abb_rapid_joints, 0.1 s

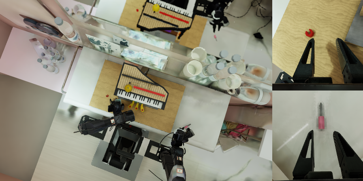R joints 9 79 -34 15 -27 40, 251 -362 55, 51 -39 -76, -60 -80 1, 29. L joints -53 111 -87 74 54 -77, 276 191 122, 56 54 -63, 45 -84 -32, 32. Camera 329 46 1296, 6 2 -100, 36 -93 0
T_ROB_R: MoveAbsJ [9.4,78.9,-34.3,14.6,-27.3,40.2], vmax, fine, tool0;
T_ROB_R: g_MoveTo 29.3;
T_ROB_L: MoveAbsJ [-53.3,110.6,-86.6,73.6,53.8,-77.1], vmax, fine, tool0;
T_ROB_L: g_MoveTo 32.1;

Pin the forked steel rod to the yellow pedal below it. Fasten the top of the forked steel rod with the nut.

T_ROB_R: g_MoveTo 30.0;
T_ROB_L: MoveAbsJ [-52.2,110.7,-86.7,75.6,52.8,-86.5], vmax, fine, tool0;
T_ROB_L: g_MoveTo 32.4;
